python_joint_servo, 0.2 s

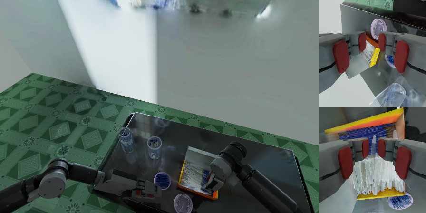R joints -87 104 -130 81 -9 -92 -20, 327 -264 32, 1 0 -100, -85 52 -1, 25. L joints -89 -73 146 -105 -42 51 135, 251 12 158, -3 -77 -64, 2 64 -77, 33. Torso joints 12. Base. Camera 81 0 927, 67 0 -74, 1 -100 1
right.servo_j([-1.516, 1.809, -2.264, 1.413, -0.155, -1.600, -0.341])
right.gripper.move(0.025)
left.servo_j([-1.545, -1.281, 2.549, -1.830, -0.741, 0.893, 2.362])
left.gripper.move(0.033)
torso.move(0.012)
base.move(0.000, 0.000, 0.000)

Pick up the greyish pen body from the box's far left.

right.servo_j([-1.516, 1.809, -2.263, 1.402, -0.155, -1.589, -0.341])
left.gripper.move(0.034)
